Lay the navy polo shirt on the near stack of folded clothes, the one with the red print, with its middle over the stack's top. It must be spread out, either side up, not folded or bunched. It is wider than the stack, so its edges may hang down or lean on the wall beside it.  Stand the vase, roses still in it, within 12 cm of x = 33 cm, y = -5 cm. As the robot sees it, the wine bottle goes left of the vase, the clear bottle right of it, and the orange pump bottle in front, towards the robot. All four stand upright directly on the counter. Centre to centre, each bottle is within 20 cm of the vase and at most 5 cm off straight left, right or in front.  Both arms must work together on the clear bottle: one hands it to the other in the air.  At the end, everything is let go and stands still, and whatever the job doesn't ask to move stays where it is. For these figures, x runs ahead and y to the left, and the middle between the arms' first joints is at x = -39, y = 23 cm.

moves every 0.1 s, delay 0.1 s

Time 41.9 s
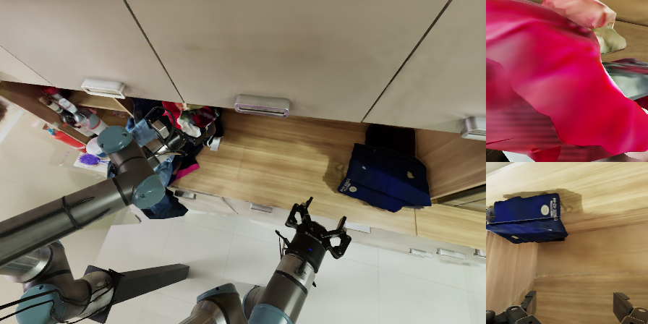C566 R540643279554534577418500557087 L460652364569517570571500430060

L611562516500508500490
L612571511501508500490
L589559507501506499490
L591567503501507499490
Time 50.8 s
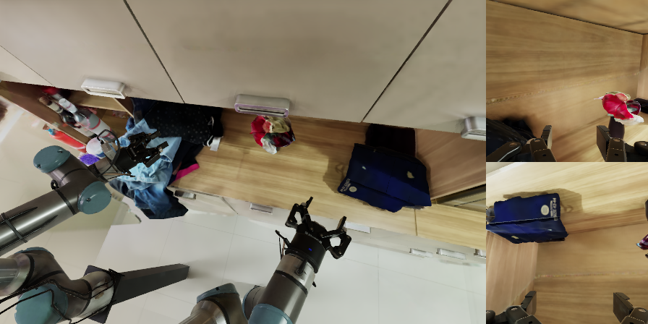C566 R540643279554534577418500557087 L410652344577516561562500422055

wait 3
L488499510500495500500
L454496535499484500500
L402492566499469500500
L408493561499471500500
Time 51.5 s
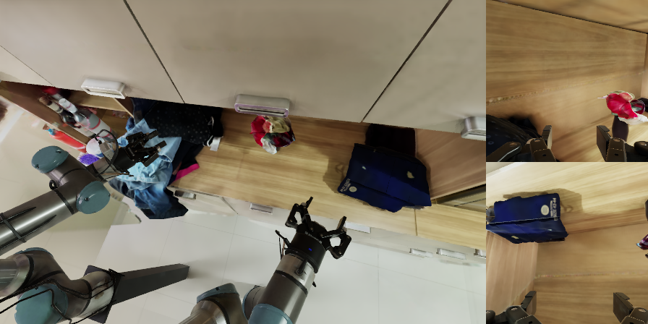C566 R540643279554534577418500557087 L404653348573517567568500426055

L359488579499458500500
L387490559500467500500
L338487565500455500500
L372489546500465500500
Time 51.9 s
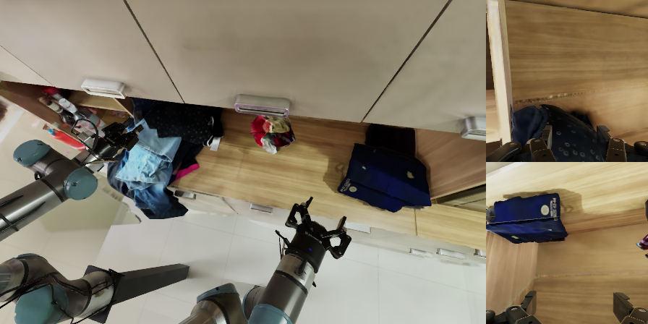C566 R540643279554534577418500557087 L369650367545518588589500454055

L402492532500474500500
L366489529500465500500
L395491520500473500500
L353488517500463500500
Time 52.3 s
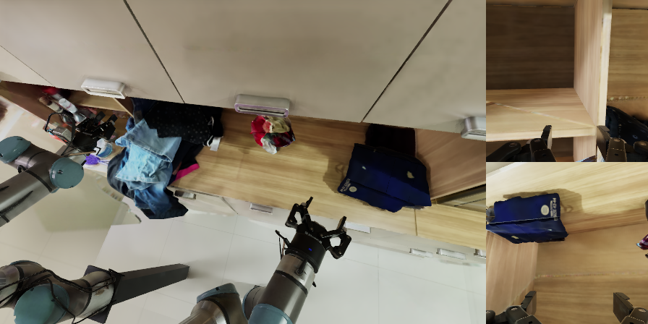C566 R540643279554534577418500557087 L344648374524518596597500476055

L384490510500471500500
L370489503500467500500
L388491498500472500500
L416493497500479500500
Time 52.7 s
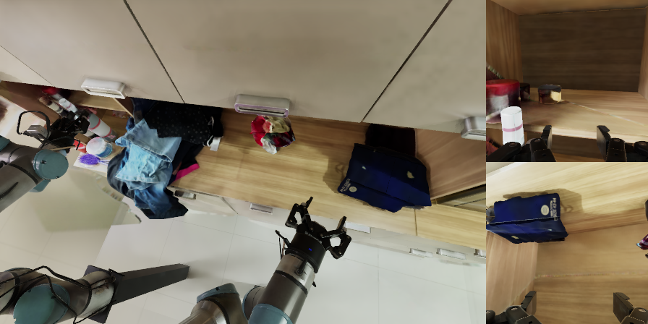C566 R540643279554534577418500557087 L314646375498518598600501502055

L445495497500486499500
L470497498500492499500
L485498500500496499500
L493499501
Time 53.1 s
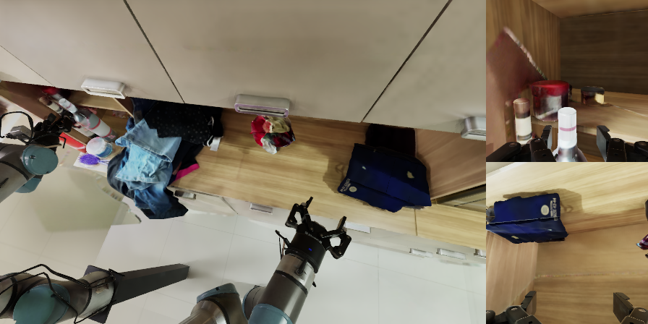C566 R540643279554534577418500557087 L300645374486518597599500514055

L497499501
hold
hold
hold
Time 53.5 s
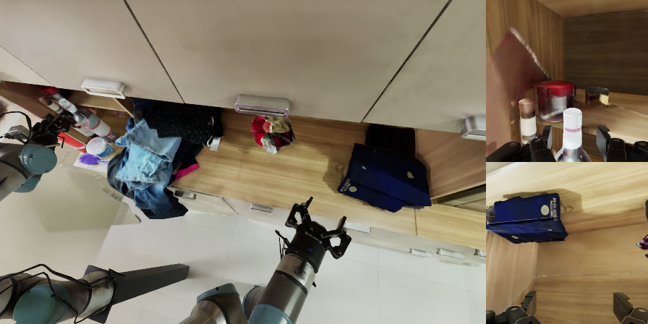C566 R540643279554534577418500557087 L299644375486518597599500515055

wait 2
L500503520
L495509555
L491514573
L491513565
L492510546
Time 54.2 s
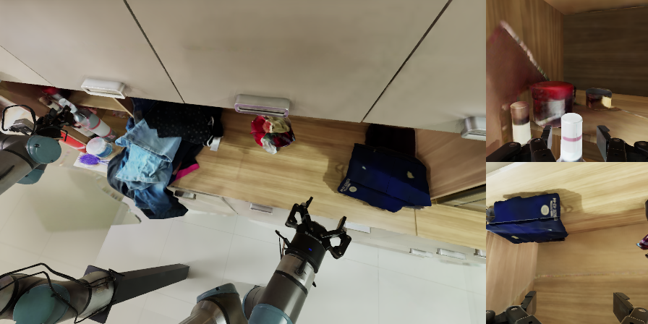C566 R540643279554534577418500557087 L298646387486518597599500514055

L495506526
L497503513
L498501506
L499501503
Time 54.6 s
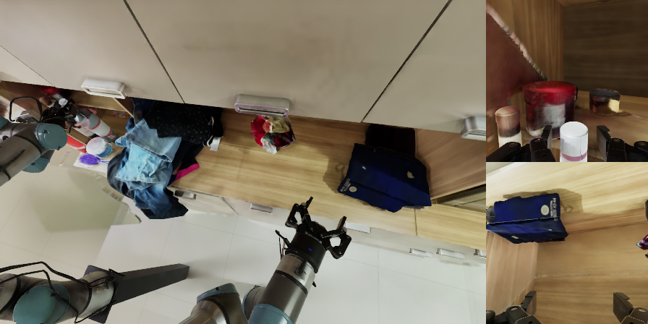C566 R540643279554534577418500557087 L297648393486518597599500514055

hold
hold
hold
hold
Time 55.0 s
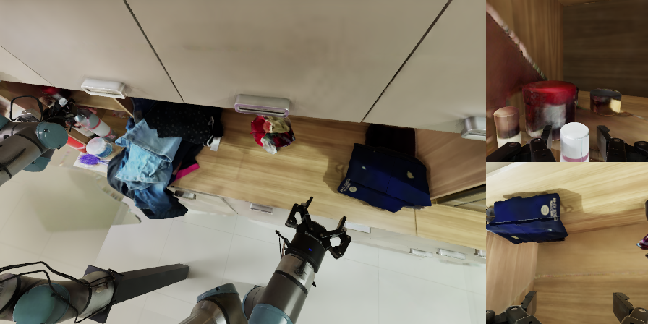C566 R540643279554534577418500557087 L297648393486518597599500514055

hold
L500500499500500500460
L500500499500500500460
L500500499500500500460
hold
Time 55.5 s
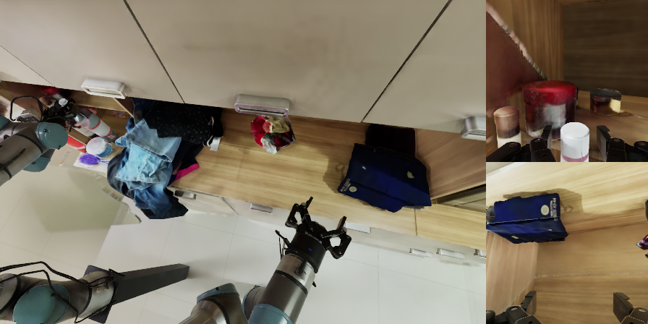C566 R540643279554534577418500557087 L297648393486518597599500514038

L500499499500500500465
L500499500500500500478
L500499500500500500479
L500499500500500500479
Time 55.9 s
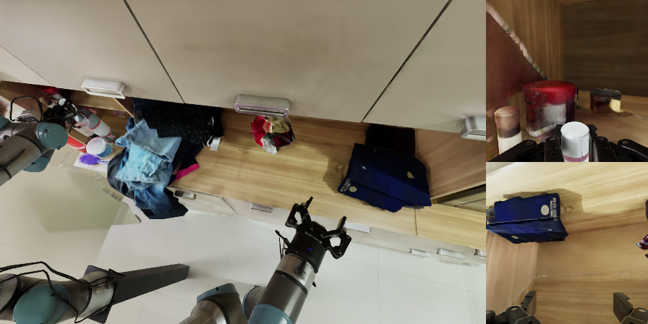C566 R540643279554534577418500557087 L297648393486518597599500514030

L500499500500500500479
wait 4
L506497499
L511495497501501500490
L516493495
L519492494
L520492491500502500490
L520491490500503500490
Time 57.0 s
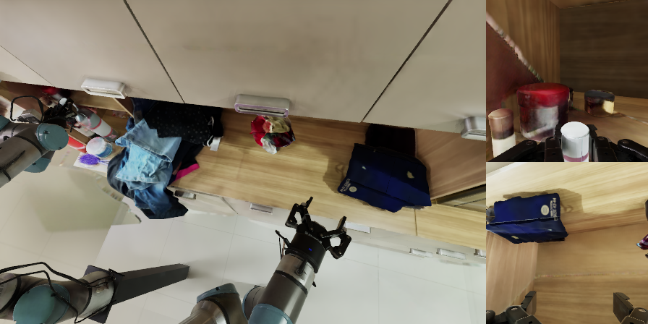C566 R540643279554534577418500557087 L301646392487517598599500513030

L520492488500504500490
L520492487500505500490
L520492486500505500490
L520492486500505500490
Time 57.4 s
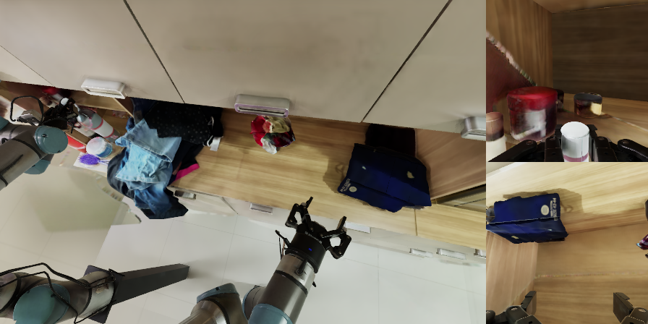C566 R540643279554534577418500557087 L306644389490518598599500510030

L520492486500505500490
L518492487500505500490
L515489488500505500490
L513486488500505500490
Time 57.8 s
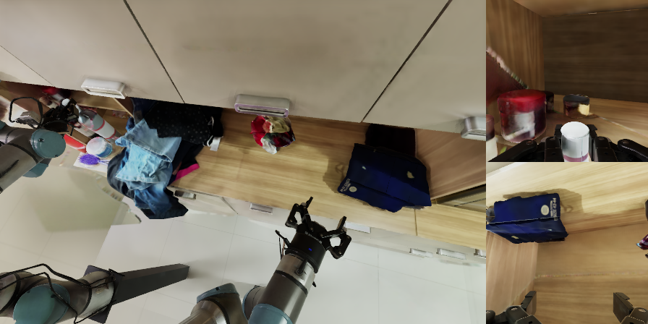C566 R540643279554534577418500557087 L310642386494518598600500506030

L511483489500505500490
L510481489500505500490
L509480489500506500490
L508479490500506500490
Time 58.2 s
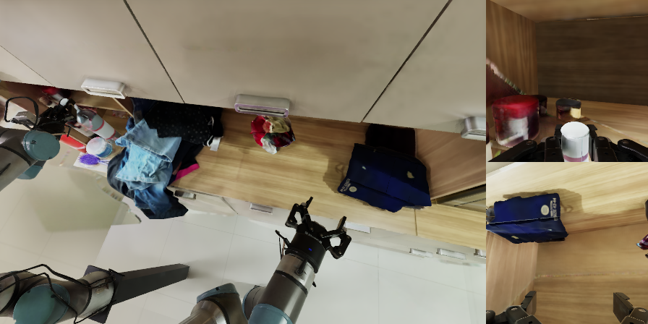C566 R540643279554534577418500557087 L313638383498518598600500502030

L508478490500506500490
L506482492500504500490
L505481493500504500490
L503480493500504500490
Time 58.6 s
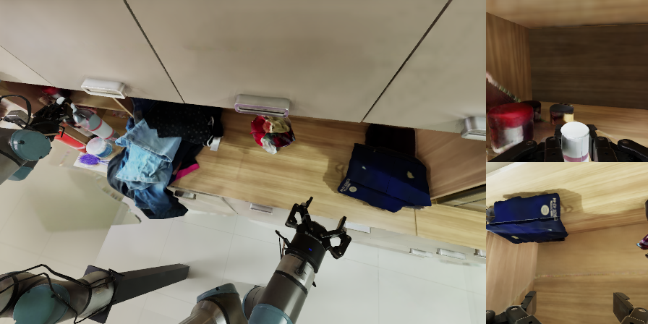C566 R540643279554534577418500557087 L315633381503518598600500497030

L502478494501504500490
L502477494501504500490
L501481495501503500490
L501487497
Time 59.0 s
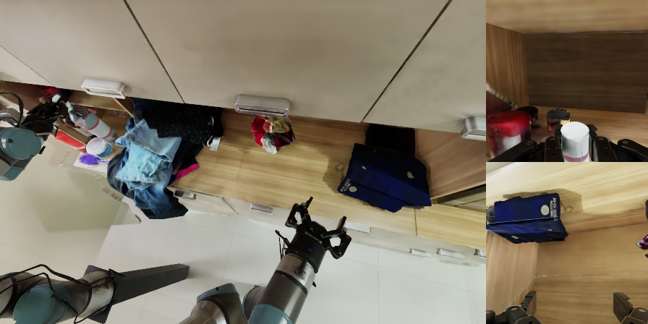C566 R540643279554534577418500557087 L315628380506518598600500494030

L500492498
L500495499
L500497500
L500498500
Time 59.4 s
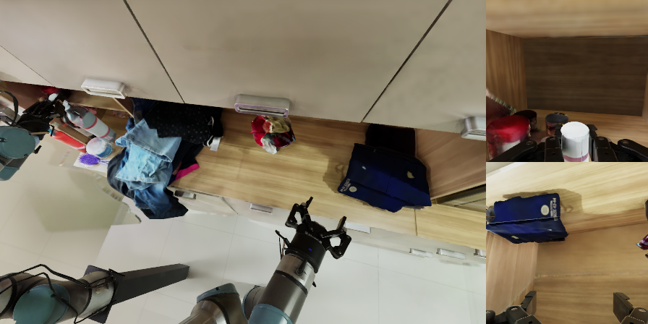C566 R540643279554534577418500557087 L315627379507518598600500493030

hold
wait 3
L504495494500501500490
L515483475500504500490
L530468448500508500490
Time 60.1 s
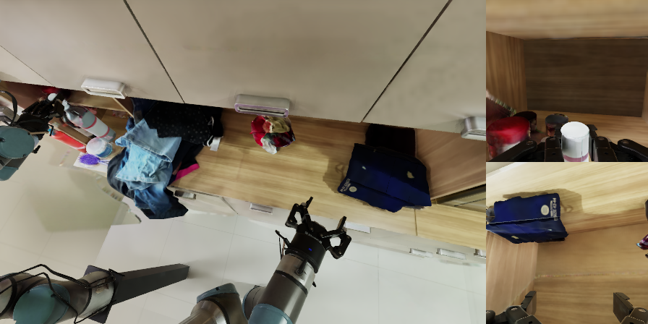C566 R540643279554534577418500557087 L316625379507517598600500493030

L543456416499512500490
L550450389499515500490
L540461406499512500490
L537466396499514500490
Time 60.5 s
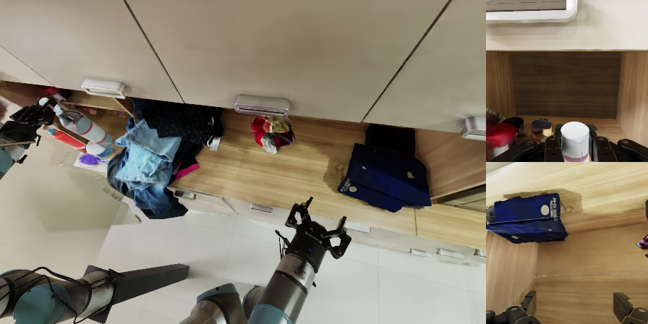C566 R540643279554534577418500557087 L326614359517517597599500483030

L531474395499514501490
L526481397500514501490
L519488413500512501490
L512495440500508500490
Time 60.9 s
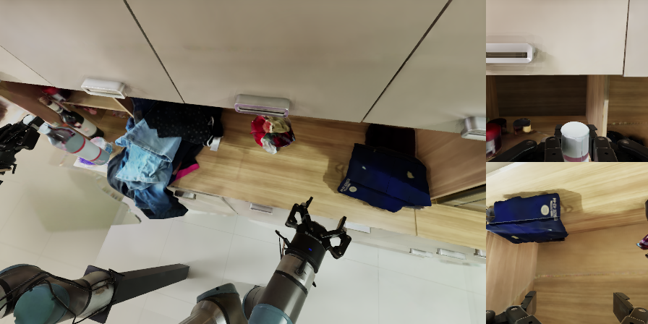C566 R540643279554534577418500557087 L334607335527517595596500472030

L506499464499505500490
L503502481
L502503491
L501503496
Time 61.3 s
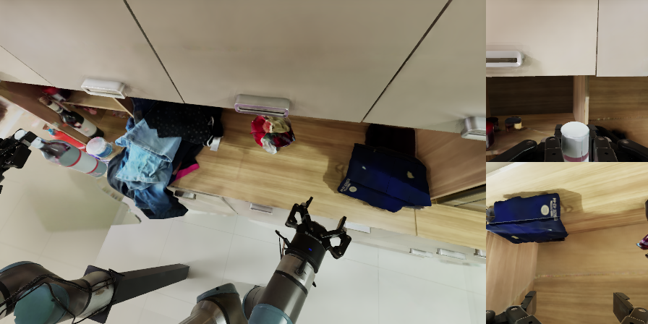C566 R540643279554534577418500557087 L335606326531517594595500468030

L501503498
L500503499
L500502500
hold
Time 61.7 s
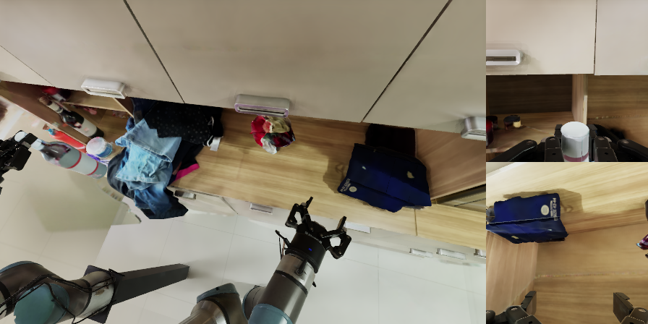C566 R540643279554534577418500557087 L335607326531518593595500468030

hold
hold
L514499504500503500490
L552494511500513500490
L609489515500527500490
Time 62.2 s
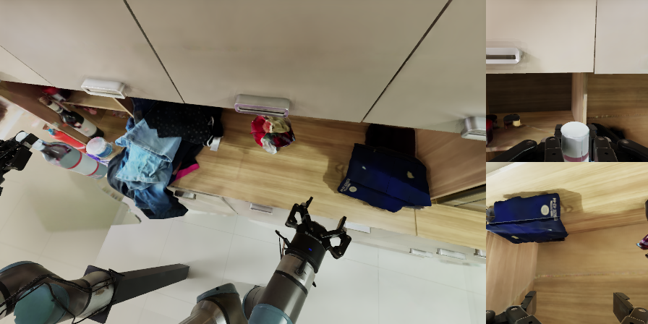C566 R540643279554534577418500557087 L337607326533518593594500467030

L603488514501525500490
L652485507501537500490
L620489502501529500490
L664488488501539500490
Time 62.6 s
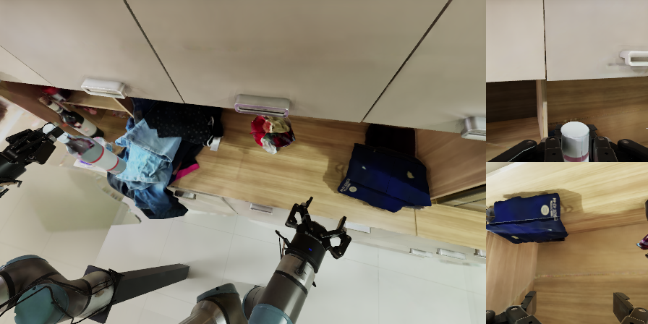C566 R540643279554534577418500557087 L366605330554518582583500445030

L629491486501531500490
L666492466501540499490
L628494470500531499490
L651496450500537499490
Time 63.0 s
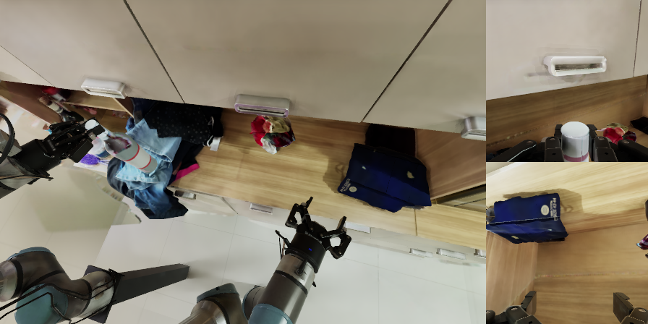C566 R540643279554534577418500557087 L401603326576518563564500423030

L613497459500528500490
L619498447501530500490
L599499451501525500490
L573499461501519499490
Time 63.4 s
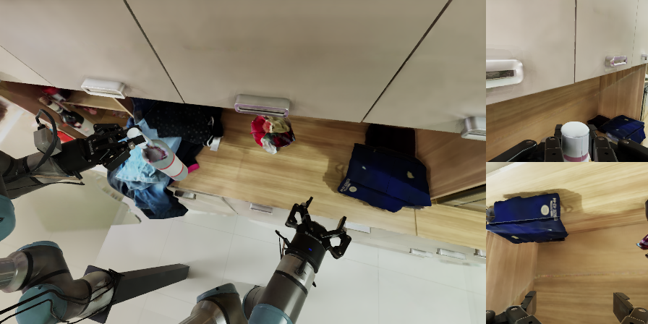C566 R540643279554534577418500557087 L433603314590518540540500408030

L548498473501512499490
L526498485500507499490
L513497492500503499490
L507497496
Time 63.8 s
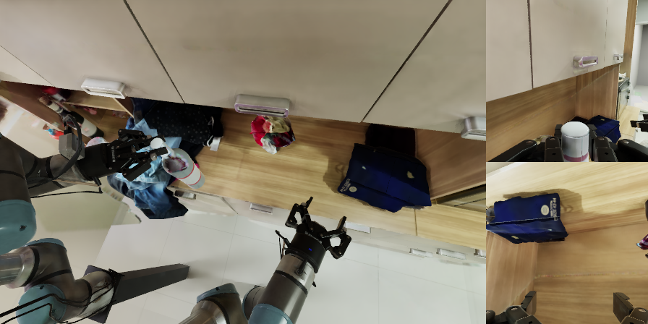C566 R540643279554534577418500557087 L441604309593518532533500406030

L504497498
L502497499
hold
hold
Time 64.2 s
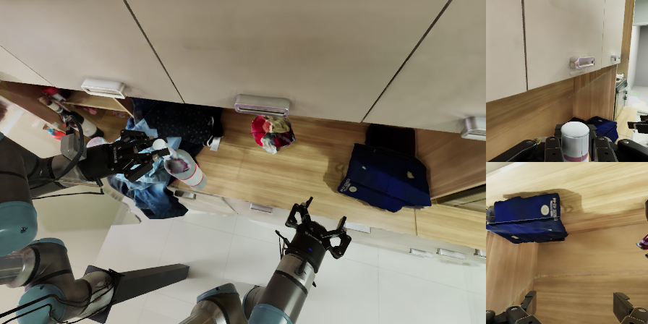C566 R540643279554534577418500557087 L442603309593517532533499405030

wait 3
R497500502
R488499507500497500500
R473498515500494499500
R455496523501490499500
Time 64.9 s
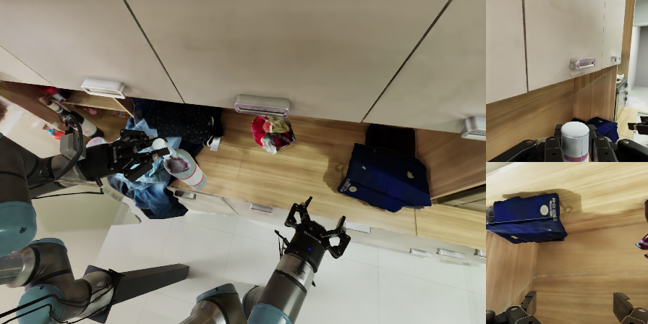C566 R539643280553534578417500556087 L442603309593517532533499406030

R436494531501486498500
R417493536502483498500
R400491537503480497500
R385490534503477497500
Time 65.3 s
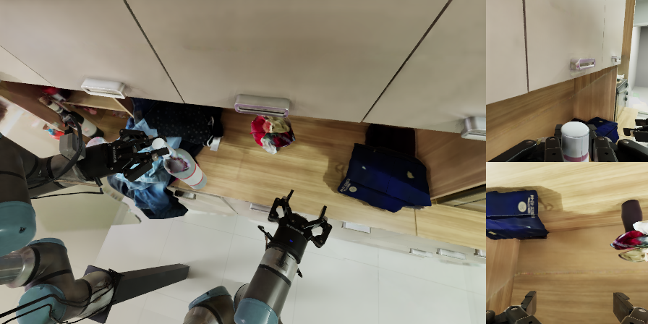C566 R519641288542532585410501544087 L442603309593517532533499406030

R374488529504475497500
R400491519503480498500
R395490513504480499500
R391489505504479499500
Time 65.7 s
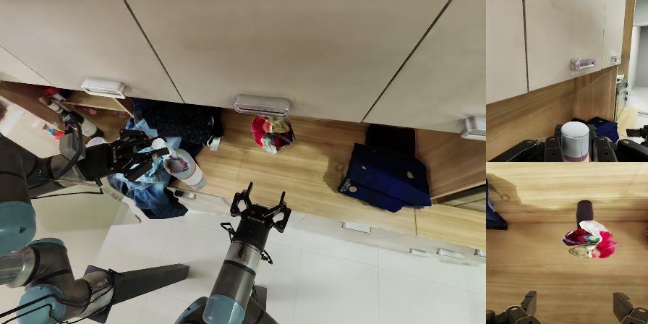C566 R492639294526529592404502526087 L442603309593517532533499406030

R382487498505477500500
R378486491506476500500
R381486484506477501500
R390487478506478501500
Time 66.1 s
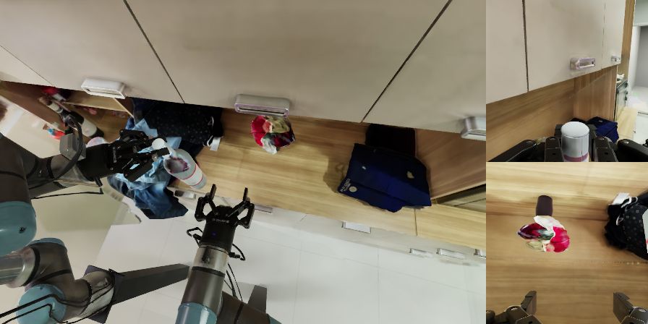C566 R464636292508525597400501508087 L442603309593517532533499406030

R404489476505481501500
R422490477504484501500
R444493481503488501500
R464495487502493501500
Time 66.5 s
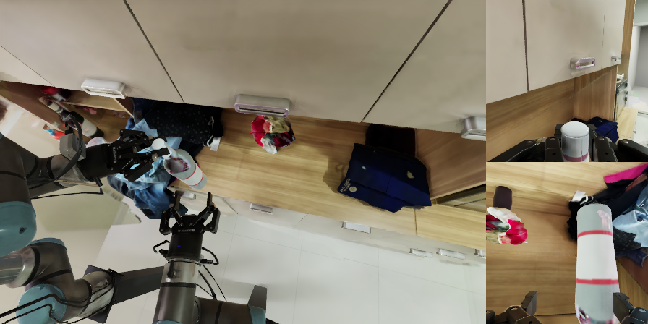C566 R445634287495522597400501495087 L442603309593517532533499406030

R480497492501496501500
R490498496
R495499498
R498499500
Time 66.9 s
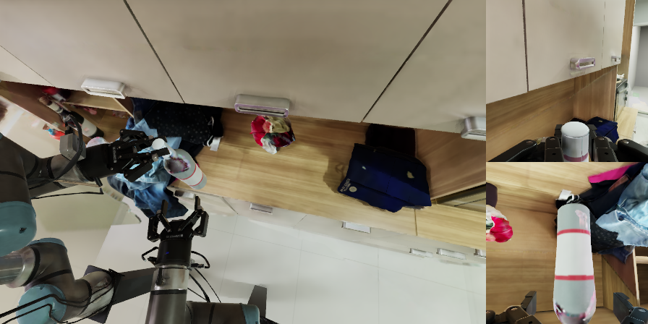C566 R441633285491521597400500491087 L442603309593517532533499406030

hold
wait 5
R500500506
R498500521
R497502543
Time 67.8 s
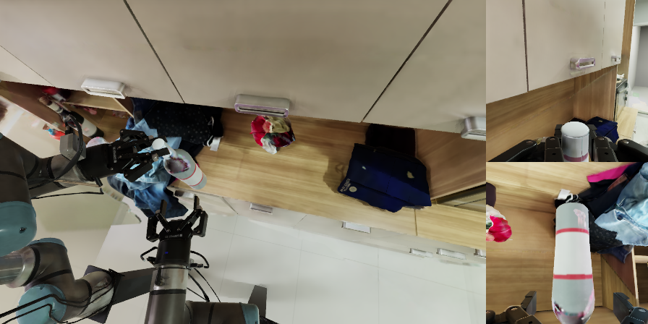C566 R440633287491521597400500491087 L442603309593517532533499406030

R494507564
R492514577
R491520579
R492520566
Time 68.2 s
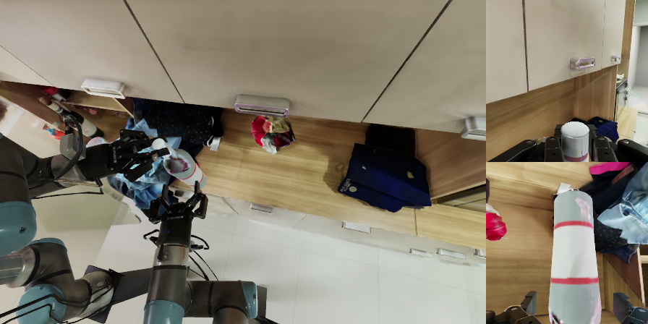C566 R439635301491521597400500491087 L442603309593517532533499406030

R494516546
R496511528
R498506515
R499503507
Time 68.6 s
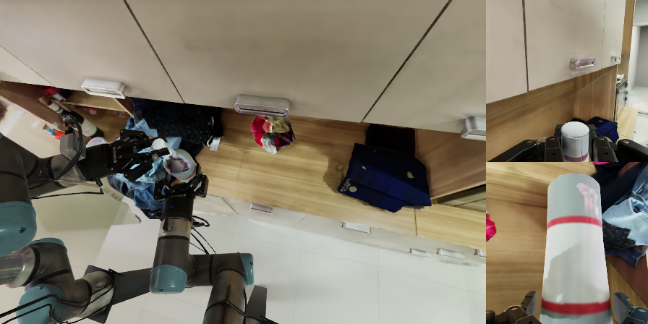C566 R437639312491521597400500491087 L442603309593517532533499406030

R499501503
hold
hold
hold
